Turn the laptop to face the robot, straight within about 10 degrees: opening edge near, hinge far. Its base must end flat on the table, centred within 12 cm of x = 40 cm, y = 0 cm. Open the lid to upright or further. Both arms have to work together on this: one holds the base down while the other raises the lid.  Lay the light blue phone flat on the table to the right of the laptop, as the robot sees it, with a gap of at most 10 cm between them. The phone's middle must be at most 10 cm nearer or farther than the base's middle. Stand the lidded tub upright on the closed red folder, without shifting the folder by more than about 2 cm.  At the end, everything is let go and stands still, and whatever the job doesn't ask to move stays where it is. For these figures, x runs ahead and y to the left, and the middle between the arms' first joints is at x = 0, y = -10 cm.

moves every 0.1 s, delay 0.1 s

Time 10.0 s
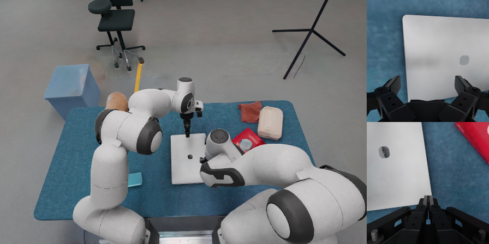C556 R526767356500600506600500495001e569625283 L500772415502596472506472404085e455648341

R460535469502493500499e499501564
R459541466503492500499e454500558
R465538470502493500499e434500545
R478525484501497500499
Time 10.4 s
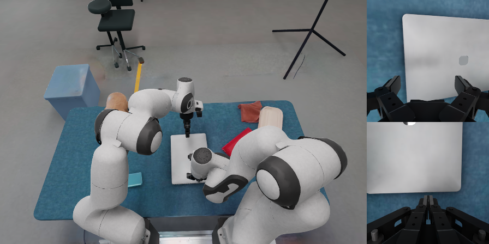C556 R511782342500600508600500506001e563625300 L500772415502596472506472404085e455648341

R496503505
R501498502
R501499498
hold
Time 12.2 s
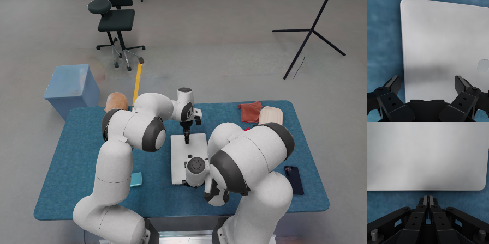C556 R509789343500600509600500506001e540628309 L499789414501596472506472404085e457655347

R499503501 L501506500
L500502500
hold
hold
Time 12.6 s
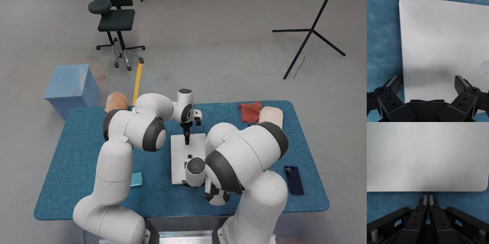C556 R509789343500600509600500506001e538629310 L500790414501596472506472404085e457656347

hold
hold
R500502502 L500501499
R500502504 L500502497
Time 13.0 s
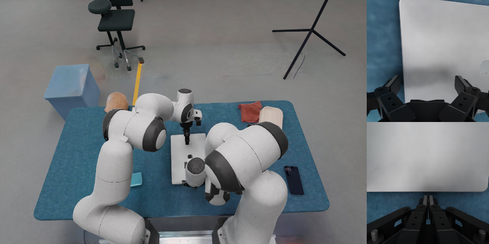C556 R509790343500600509600500506001e537629310 L500790414501596472506472404085e457656347

R499502504 L500502497
R499500504 L500501497
R500500503 L500500497
R501500504 L501500497
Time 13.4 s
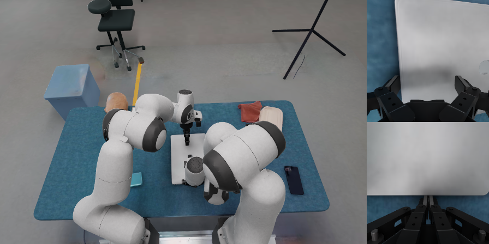C556 R508790345499600509600500506001e537630311 L499791413501596472506472404085e457656347

R501499506 L501500496
R500498508 L501500493
R500496510 L502499491
R500495512 L502497489
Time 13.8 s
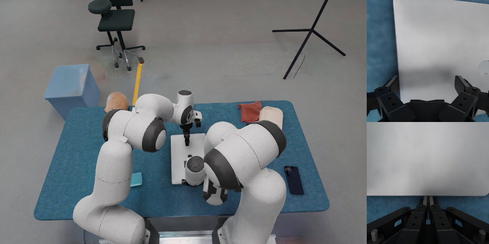C556 R508790345500600508600500506001e538629311 L499791412501596474506474404085e457655346

R500492512 L502493489
R498489512 L501490489
R498481512 L501486489
R498476512 L501484489
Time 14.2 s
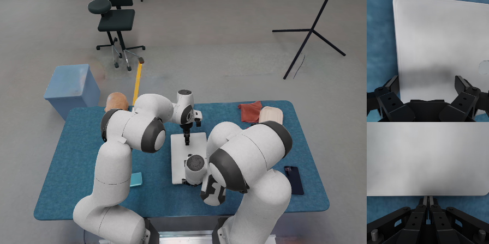C556 R509788345500600508600499506001e542628309 L499788413501597475506475403085e457653345

R499482512 L502489489
R498492511 L501496488
R498498511 L501501488
R497497512 L502500489
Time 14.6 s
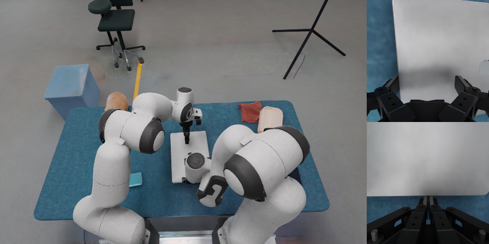C556 R509784344500600508600499506001e548626305 L499785412501597474506474404085e456651344

R497495513 L502499490
R497495513 L502499490
R497495513 L502500490
R497495513 L502500490
R497495513 L502500490
R497495513 L502500490
R497495513 L502500489
R497495513 L502500489
R497495512 L502500489
R498491514501498501499 L498495490497498500500
R498486515501496501499 L494490491497496500500
R499487518502491501499 L482491491497491499500
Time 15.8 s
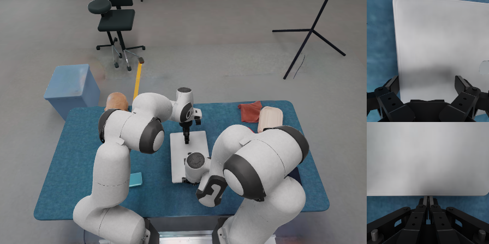C556 R509783346500600507600499509001e549626305 L498784413502597475509475404085e455650343

R500492520502486501499 L474496491497487499500
R498497526501483501499 L465501492498483499500
R494496530501481502499 L462500494498481500500
R488495534502481502499 L458497494498480500500
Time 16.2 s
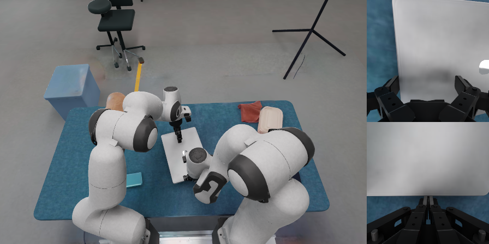C556 R510782351499600506594499534001e549626304 L482783414508597476533474409085e449647341

R486495536502481502499 L457498494498480499500
R486496537502480502499 L461499493499480498500
R486496537501480502499 L464499491498481498500
R491496536501479502499 L473498489498481499500
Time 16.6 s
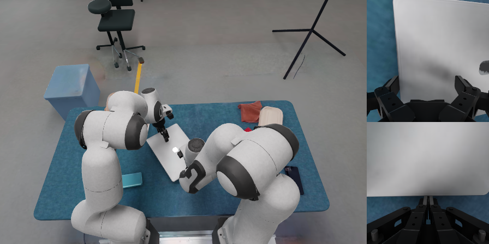C556 R506782362496600506580500561001e542627307 L461783413516596479559474423085e442643339

R495496537502480502499 L479498488499480499500
R500495534502480502499 L488498484499480499500
R501495531502480502499 L492498480499481498500
R502495531501481502499 L498498480499481498500
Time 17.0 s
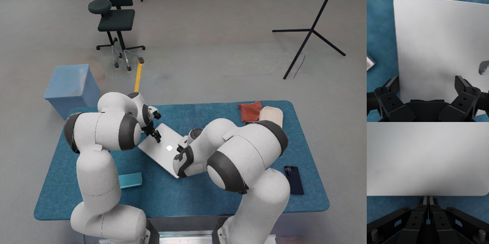C556 R509782374494600504557500582001e538629312 L450783409521597485579474444085e438640335

R503495531501481502499 L502498480499480498500
R502496531501480502499 L505498479499480499500
R499496531501480502499 L506497479500480499500
R496496530500480502499 L507497479500481498500
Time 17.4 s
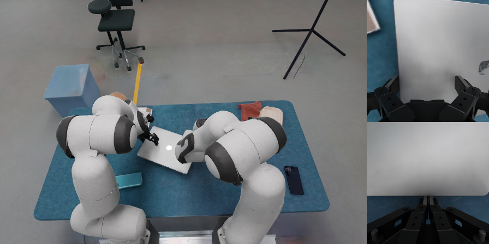C556 R514782385493600503530500595001e538631317 L447783402525597492592474471085e437636330

R494496530500480502499 L508497480500481498500
R492499528500482502499 L510500483500482498500
R491503523500485501499 L512502486500485499500
R489507514500490501499 L512506490500490499500
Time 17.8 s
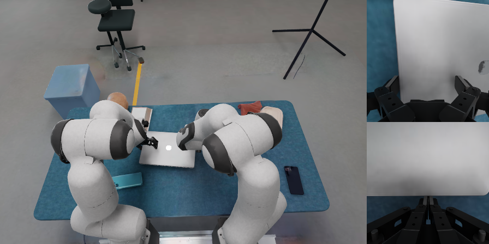C556 R515784396493600500504500600001e537635323 L447784394526596499596474497085e437634326

R488506509500494502499 L512507496500494499500
R488505504500497502499 L512508500500498498500
R488505502 L511508502
R488504500 L511505503
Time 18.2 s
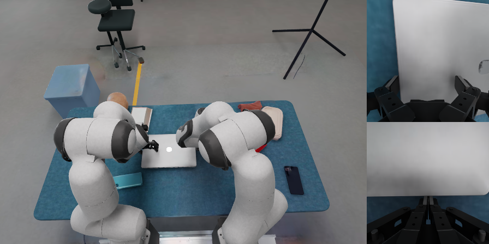C556 R515788399493600499498501600001e535638328 L447789392526597500597474502085e438635327

R488503500 L511503502
R490500501 L511501502
R490500501 L509501502
R499499502 L500499502
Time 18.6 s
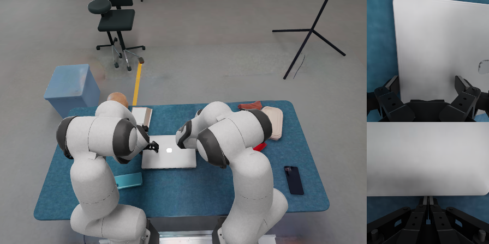C556 R515790398493600499498501600001e535639330 L447790392526597500597474502085e438636329

R508499502 L491498501
R508498502 L492498501
R505499499 L496498501
R497498498 L502500500
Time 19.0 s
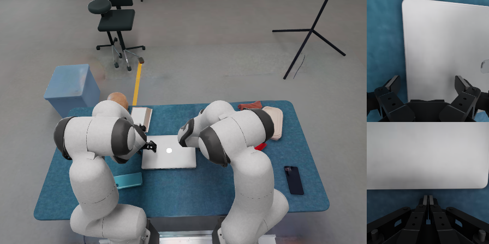C556 R517790399492600500498500600001e536639330 L444790392528596500596472501085e437636329

R497499498
hold
hold
hold
hold
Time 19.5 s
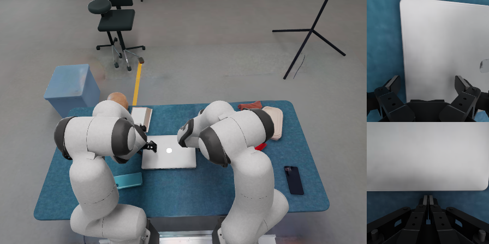C556 R517790399492600500498500600001e536638330 L445790392528596500596472501085e437635328

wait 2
R500499498 L500490500
R500499496 L500481500
R500498491 L496479493502514502460
R500498488500500498499 L491487486503529504460
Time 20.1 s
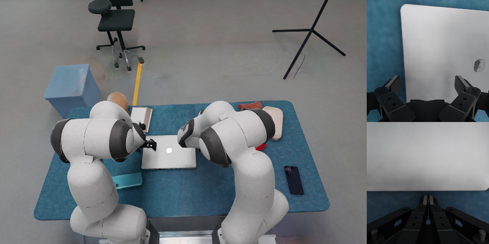C556 R517789397491600499498501600001e536638328 L445784392527596500596473492081e436633325

R500497483501500497499 L487498482504536506460
R500496480501500496499 L486501484505539506460
R501494475500500496499 L487502483505539507460
R502494473500500496499 L486502483505539507460
